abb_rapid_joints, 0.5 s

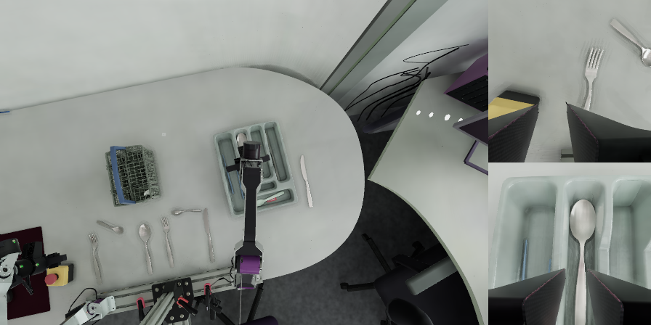R joints -14 119 92 -43 -6 -17, 462 -390 92, 34 2 -94, 8 -100 0, 23. L joints 19 88 65 -73 -2 15, 223 376 129, -9 0 -100, 7 -100 0, 25. Camera 348 -358 1094, 10 -2 -99, -20 -98 0
T_ROB_R: MoveAbsJ [-13.8,119.1,92.3,-43.4,-6.2,-17.2], vmax, fine, tool0;
T_ROB_R: g_MoveTo 22.9;
T_ROB_L: MoveAbsJ [18.5,87.7,65.4,-73.0,-1.6,15.0], vmax, fine, tool0;
T_ROB_L: g_MoveTo 25.4;

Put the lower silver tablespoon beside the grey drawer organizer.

T_ROB_R: MoveAbsJ [-14.3,120.6,93.3,-42.7,-6.6,-17.6], vmax, fine, tool0;
T_ROB_R: g_MoveTo 24.2;
T_ROB_L: g_MoveTo 25.8;
